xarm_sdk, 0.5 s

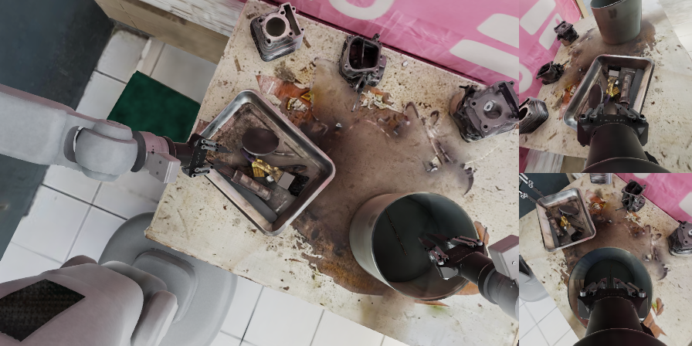R 422 -570 184, 19 23 -95, 75 -66 -1, 18. L 424 -113 97, 31 -54 -78, -94 -7 -32, 28. Camera 351 -227 876, 9 4 -100, 39 -92 0
right.set_servo_cartesian([421.9, -570.1, 183.8, -179.4, -17.4, 48.4])
right.set_gripper_position(149)
left.set_servo_cartesian([424.0, -113.3, 96.6, -157.6, -32.0, -98.0])
left.set_gripper_position(239)

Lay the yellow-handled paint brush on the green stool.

right.set_servo_cartesian([399.8, -496.5, 233.4, -180.3, -32.8, 60.2])
right.set_gripper_position(154)
left.set_servo_cartesian([422.1, -177.5, 88.3, -153.7, -22.3, -108.4])
left.set_gripper_position(237)
